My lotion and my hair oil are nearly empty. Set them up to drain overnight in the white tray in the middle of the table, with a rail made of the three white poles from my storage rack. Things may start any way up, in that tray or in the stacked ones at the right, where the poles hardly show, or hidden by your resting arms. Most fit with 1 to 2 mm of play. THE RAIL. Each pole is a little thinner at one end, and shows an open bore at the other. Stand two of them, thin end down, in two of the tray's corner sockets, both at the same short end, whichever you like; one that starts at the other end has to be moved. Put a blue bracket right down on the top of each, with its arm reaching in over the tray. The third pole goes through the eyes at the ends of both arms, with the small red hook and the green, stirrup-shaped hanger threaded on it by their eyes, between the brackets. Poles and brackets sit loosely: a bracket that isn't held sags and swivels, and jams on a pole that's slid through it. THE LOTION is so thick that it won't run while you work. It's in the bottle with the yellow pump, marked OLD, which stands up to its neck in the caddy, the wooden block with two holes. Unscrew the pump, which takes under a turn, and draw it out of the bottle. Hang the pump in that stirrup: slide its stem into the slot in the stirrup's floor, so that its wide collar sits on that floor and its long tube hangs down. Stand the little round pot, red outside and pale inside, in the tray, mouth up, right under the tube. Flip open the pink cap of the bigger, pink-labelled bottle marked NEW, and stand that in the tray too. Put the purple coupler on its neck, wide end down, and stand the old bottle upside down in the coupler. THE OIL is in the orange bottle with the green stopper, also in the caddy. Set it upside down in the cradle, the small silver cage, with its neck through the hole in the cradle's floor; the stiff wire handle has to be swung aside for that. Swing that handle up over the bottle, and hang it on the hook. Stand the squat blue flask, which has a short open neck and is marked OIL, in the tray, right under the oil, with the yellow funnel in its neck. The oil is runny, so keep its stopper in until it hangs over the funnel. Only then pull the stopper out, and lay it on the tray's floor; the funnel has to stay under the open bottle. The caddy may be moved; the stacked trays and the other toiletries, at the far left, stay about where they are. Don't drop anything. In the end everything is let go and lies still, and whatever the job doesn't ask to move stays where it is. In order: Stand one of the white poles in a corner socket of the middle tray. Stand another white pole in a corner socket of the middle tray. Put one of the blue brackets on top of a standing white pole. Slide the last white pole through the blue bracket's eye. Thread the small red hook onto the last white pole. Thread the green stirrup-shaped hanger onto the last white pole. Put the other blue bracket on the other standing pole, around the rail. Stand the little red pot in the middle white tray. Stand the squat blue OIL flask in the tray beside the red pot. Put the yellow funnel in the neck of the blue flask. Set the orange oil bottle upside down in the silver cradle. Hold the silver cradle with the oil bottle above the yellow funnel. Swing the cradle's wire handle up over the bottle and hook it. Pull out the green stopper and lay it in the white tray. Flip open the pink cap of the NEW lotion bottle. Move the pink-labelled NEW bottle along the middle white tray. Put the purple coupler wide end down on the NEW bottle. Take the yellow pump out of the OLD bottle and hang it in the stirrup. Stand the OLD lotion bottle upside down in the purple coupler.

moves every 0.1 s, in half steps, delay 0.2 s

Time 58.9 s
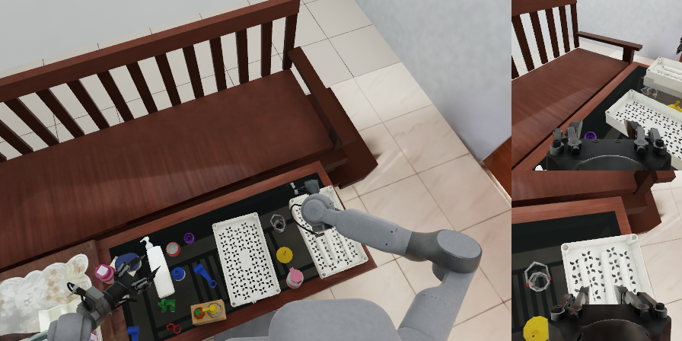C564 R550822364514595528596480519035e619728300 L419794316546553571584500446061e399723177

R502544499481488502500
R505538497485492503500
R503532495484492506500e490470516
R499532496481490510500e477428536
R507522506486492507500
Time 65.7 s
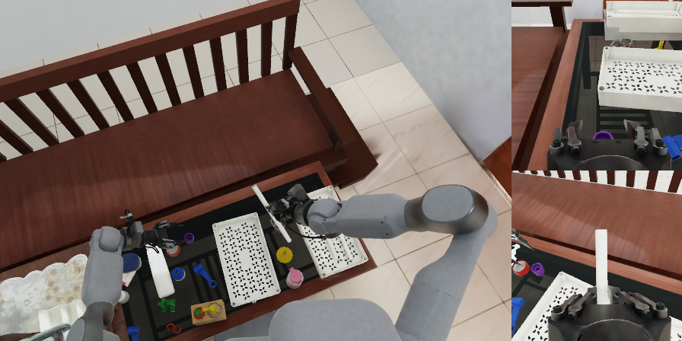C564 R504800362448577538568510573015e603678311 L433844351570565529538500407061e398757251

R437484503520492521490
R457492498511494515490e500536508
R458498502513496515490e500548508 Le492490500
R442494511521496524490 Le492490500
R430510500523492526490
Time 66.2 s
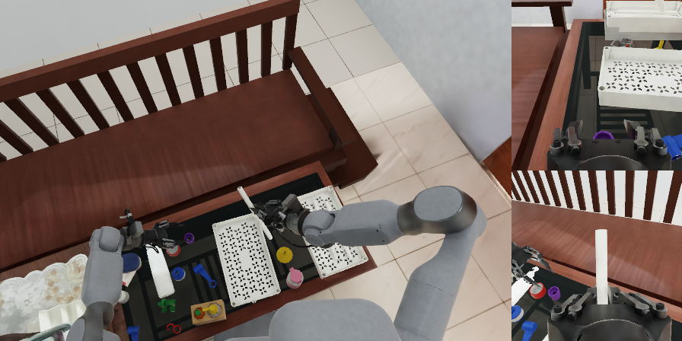C564 R490796362434560545561509579015e601688314 L434844352571565529538500407061e398756251

R432514502523492524490
R460514505513496513490
R461516507513498513490e487572501
R444518511520496521490e484602498
R458526502513498515490
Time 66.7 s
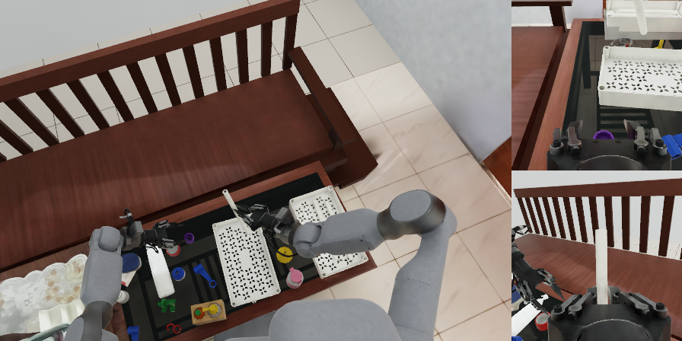C564 R476798361422540548555507583015e596703318 L433844351570565529538500407061e398756251

R461526509513498513490
R454522512519496517490e479596483
R456532504515496514490e486606474
R483520510506502508490
R483510512508502508490
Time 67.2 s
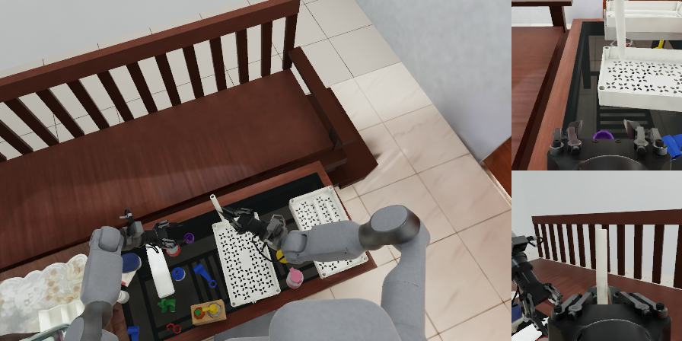C564 R463806360415519549550502587015e590727315 L433844351570565529538500407061e398755251

R475508508510500509490e492560475
R477518503507498506490e497566468
R487512509504500507490 Le494492501
R491508512507500506490 Le494490501
R486506505505500503490e495542476
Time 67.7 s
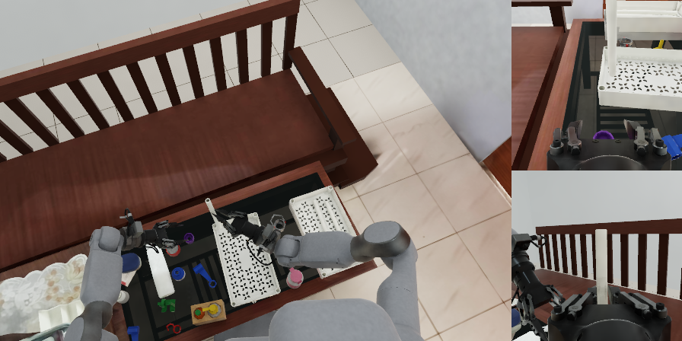C564 R458808361413511549549500587015e589741310 L433844352570565529538500407061e397755251

R486506505505500503490e503548470
R492508508503500505490
R492508508503500505490
R492500506e496524485
R495500503e503518486
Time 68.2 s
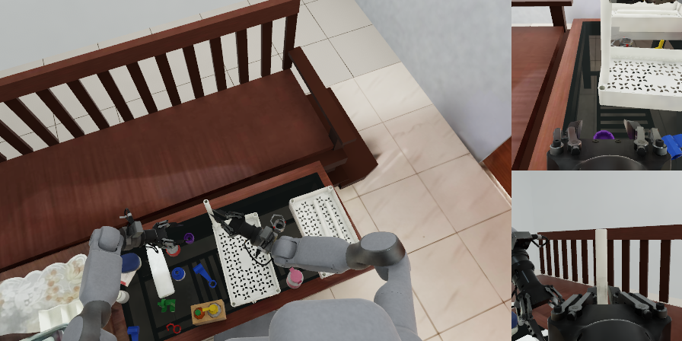C564 R455810361413505549549499587015e587750305 L433844351570565529538500407061e397754251

R502500507
R503498505
hold
hold
hold
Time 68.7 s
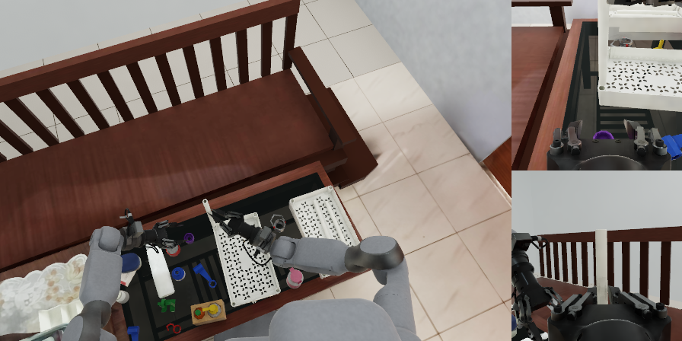C564 R454811361413504549549499587015e587753303 L433844351570565529538500407061e397754251

hold
R501506502
R502512500501500502490
R502514499e503534472
R499512496e508536467
R505516505
R503522505
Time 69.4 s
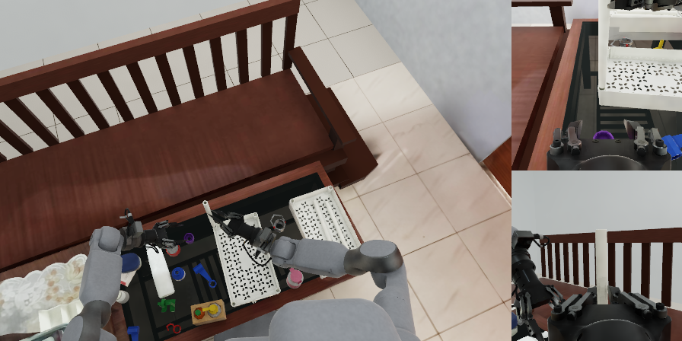C564 R454812361412503548548498588015e587756300 L433844352570565529538500407061e397754251

R500516500e498526475
R499514498e499532469
R503516503
R503520503
R498516500
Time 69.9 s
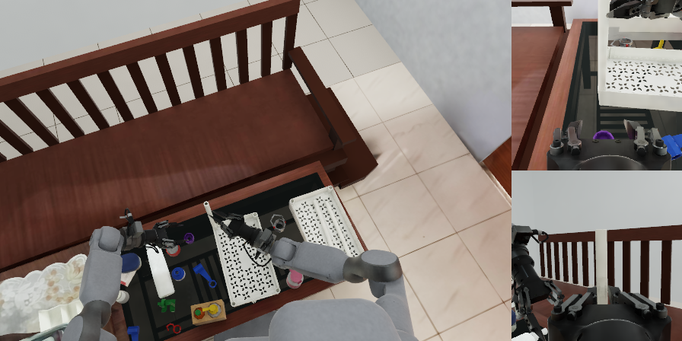C564 R454816361413503548548499587015e586762295 L433844352570565529538500407061e397754251

R498516500e494526474
R500516500e495528470
R502512500
R500506500
hold
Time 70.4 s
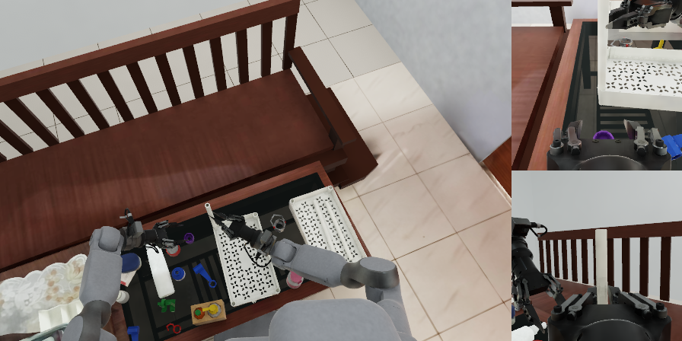C564 R455820362413503549549499587015e585766291 L433844352570565529538500407061e397754251

hold
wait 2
R499500498500500500518
R498500500500500500518
R500500500500500500514
hold
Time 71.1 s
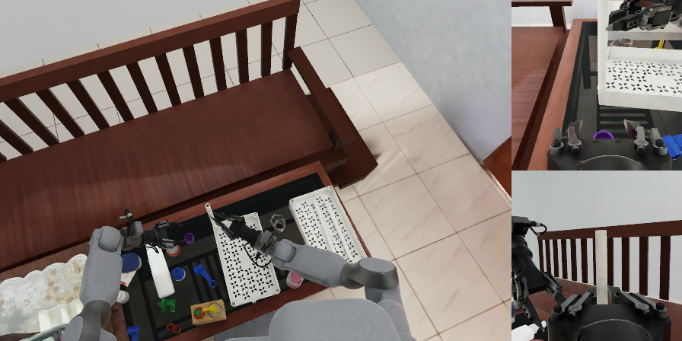C564 R455820362413503549549499587022e585766290 L433844352570565529538500407061e397754251

hold
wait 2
R516500492
R531500483
R547502474
R552500465e555510460
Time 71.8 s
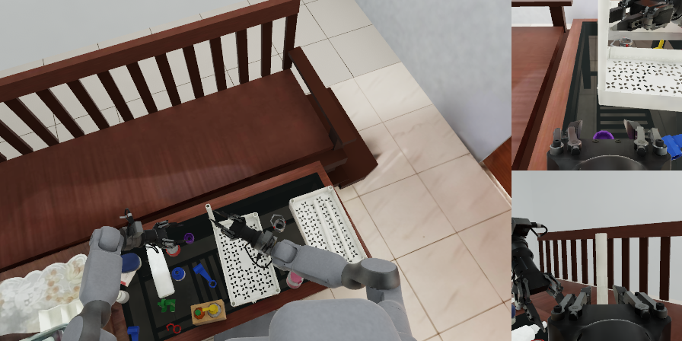C564 R457820361413503549549499587031e587766289 L433844352570565529538500407061e397754251

R549516458497500495500e557514450
R544530453492504492500
R540530452490504489500
R523518466494500492500
R523520466496500493500
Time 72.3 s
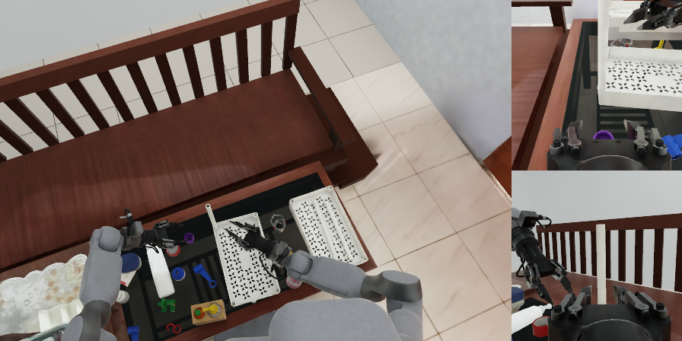C564 R471826351414511550551499586031e601767280 L433844352570565529538500407061e397754251

R533526459494502490500e535502465
R544540447491502487500e543500457
R526522467494502492500
R528512476492502490500
R546516470489504485500
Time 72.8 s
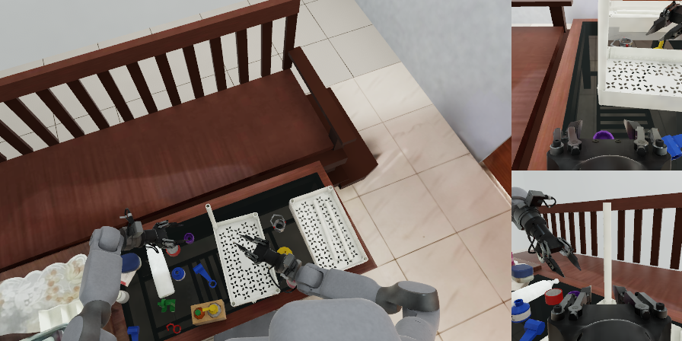C564 R478832342416520551552500586031e609766274 L433844352570565529538500407061e397754251

R543514473490504489500
R539492493486506488500
R550474516481510485500
R543462525486508488500
R544452531485508486500
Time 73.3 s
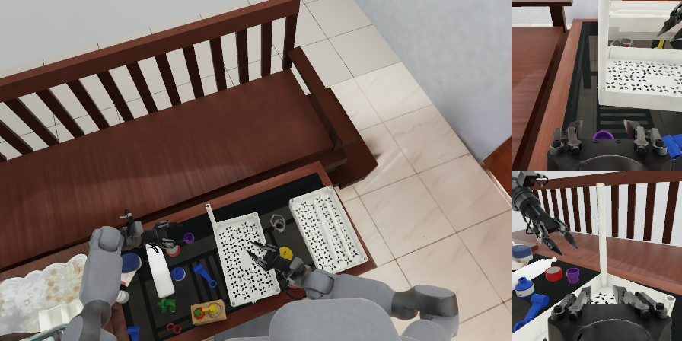C564 R489835338422536551556503583031e619760272 L433844352570565529538500407061e397754251

R560448539478512482500e546450497
R573432555478516480500e546446499
R569434547476514480500
R567434547476512480500
R570434552478514480500
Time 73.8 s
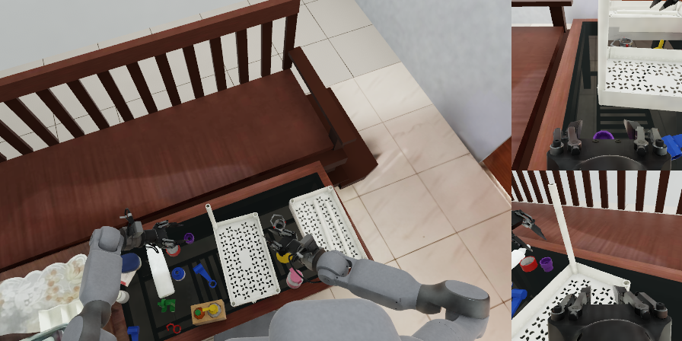C564 R507825347437560549566509574031e630747272 L433844352570565529538500407061e397754251

R570436552478514480500
R570438552477514478500
R573438555477514478500
R573438557478514478500e500360584
R582442559479516474500
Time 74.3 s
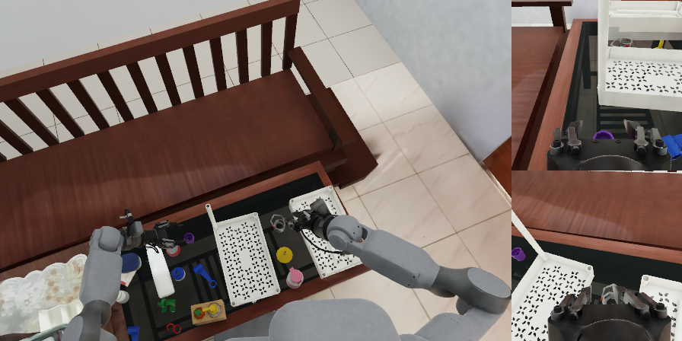C564 R525812357456582538577512563031e633733279 L433844352570565529538500407061e397754251

R588442562477516474500
R577450556481512477500e445306567
R575454555485512478500
R564464542486510482500
R561482537486510482500
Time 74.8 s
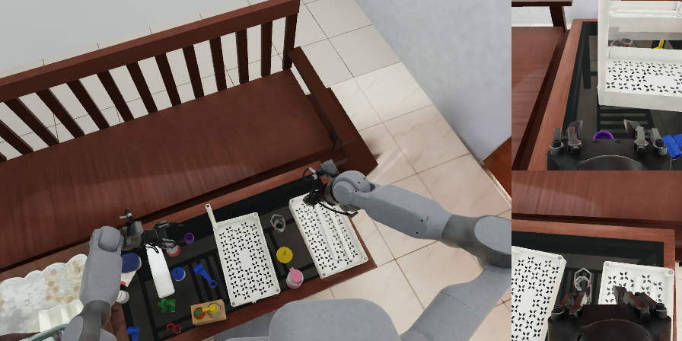C564 R544798369478596520587509549031e623689299 L433844352570565529538500407061e397754251

R563504530484512482500e382392537
R550534516487510485500
R537554509495508488500
R523570491493508494500
R513570487491506494500e450516529
